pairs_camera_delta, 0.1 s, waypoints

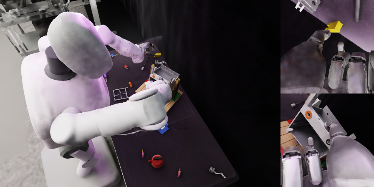R 107 -64 1103, -10 -69 71, 16 -72 -68, 45, tips -55 -66 198, -51 -121 198, -27 -77 97, -7 -80 91, 11 -88 81. L 104 -322 1451, 60 28 75, -20 -86 47, 30, tips -49 76 194, -49 115 194, -27 77 97, -6 80 92, 12 87 83. Camera 1063, -1 -56 -83

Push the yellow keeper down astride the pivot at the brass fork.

R: position x=+0 y=+0 z=+0 rotation rx=+0.1 ry=-0.7 rz=-0.2 grip=+3 thumb thumb_x=+0 thumb_y=+0 thumb_z=+0 index index_x=+0 index_y=+0 index_z=+0 | L: position x=+4 y=+7 z=+8 rotation rx=-0.3 ry=+0.1 rz=+0.2 little little_x=+0 little_y=+0 little_z=+0
